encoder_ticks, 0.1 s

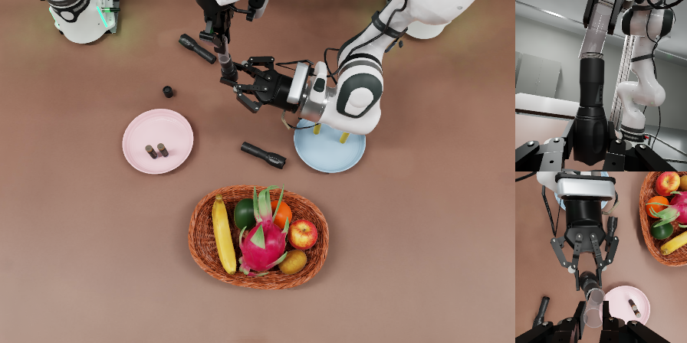R joints 26 8 30 -91 -7 99 -15, 362 -47 400, 6 -2 -100, 95 -30 6, 22. L joints -13 32 -26 -122 -108 99 146, 349 -46 274, -25 -94 24, -94 29 17, 38. Camera 856 33 1050, -33 -2 -94, 0 100 -2
2341,2140,2394,1009,1965,3169,1878,22,1905,2415,1754,658,822,3173,3707,38

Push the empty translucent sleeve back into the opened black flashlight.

2340,2138,2393,1001,1971,3175,1877,0,1905,2417,1754,661,824,3172,3706,0
